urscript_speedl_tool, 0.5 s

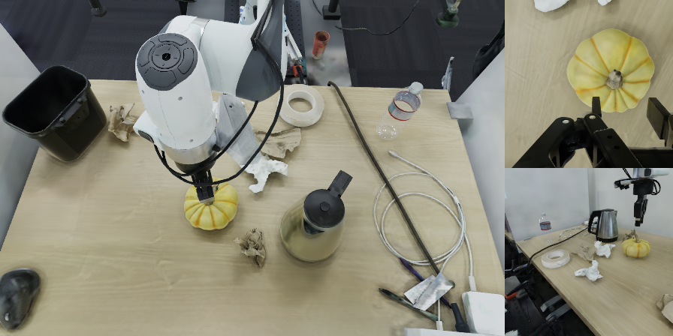R -95 611 270, 0 100 0, 28 0 -96, 49. Camera 766, 1 89 45, 100 -1 0

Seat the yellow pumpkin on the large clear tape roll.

speedl(in_tool([-0.001, 0.005, 0.082, 0.00, 0.00, -0.44]), a=5)
rq_move(114)
